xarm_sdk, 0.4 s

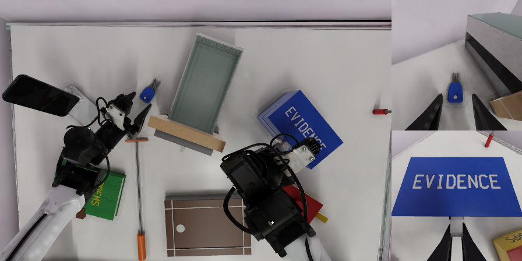R 445 -194 69, 43 -48 -76, -75 -66 -1, 16. L 568 172 42, 72 -54 -43, -60 -80 -1, 50. Camera 537 8 599, -8 2 -100, 0 -100 -2
right.set_servo_cartesian([445.4, -193.8, 69.3, -179.6, -40.4, -48.9])
right.set_gripper_position(145)
left.set_servo_cartesian([567.6, 172.1, 42.0, -178.7, -64.4, -38.0])
left.set_gripper_position(450)

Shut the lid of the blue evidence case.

right.set_servo_cartesian([444.9, -195.1, 67.4, -179.3, -40.7, -49.4])
right.set_gripper_position(122)
left.set_servo_cartesian([567.5, 172.2, 42.0, -178.6, -64.4, -38.2])
left.set_gripper_position(454)
